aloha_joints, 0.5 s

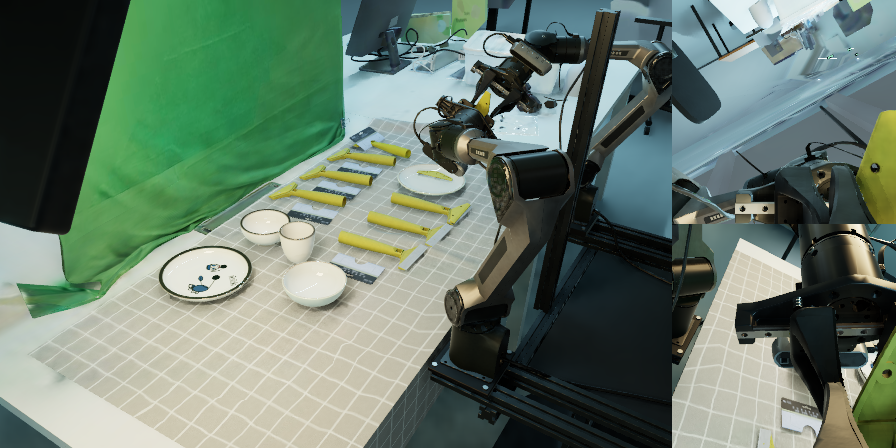R joints 24 59 -51 66 54 -110, 147 -32 330, 10 94 -31, 88 6 47, 39. L joints -41 64 -43 -96 40 -44, 158 -23 308, 15 -98 -13, 87 7 49, 27. Camera -250 1087 746, 48 -71 -52, -83 -56 0
[-0.711, 1.118, -0.753, -1.680, 0.704, -0.769, 0.27, 0.422, 1.022, -0.894, 1.145, 0.947, -1.922, 0.39]

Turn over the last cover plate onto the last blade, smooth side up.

[-0.687, 1.108, -0.743, -1.660, 0.723, -0.760, 0.22, 0.276, 0.938, -0.897, 1.088, 1.042, -1.836, 0.38]
